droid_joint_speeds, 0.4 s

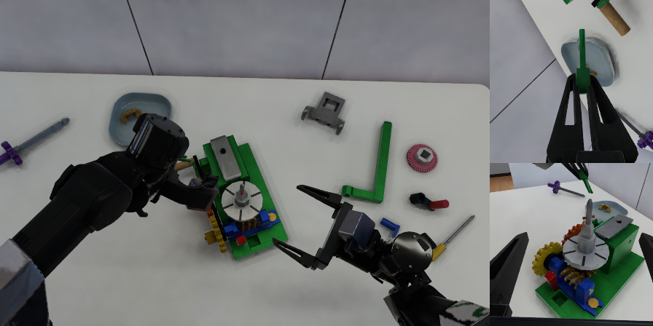R joints 31 90 -20 -73 34 0, 266 -68 189, 43 90 0, 90 -43 0, 96. L joints -37 108 -107 53 20 88, 369 144 183, 60 -9 -79, -69 43 -57, 10. Camera 71 4 894, 38 1 -93, 3 -100 0

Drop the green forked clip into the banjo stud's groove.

[0.00, 0.00, 0.00, 0.00, 0.00, 0.00, 0.00, -0.19, 0.17, -0.14, 0.31, 0.25, 0.38, 1.00]
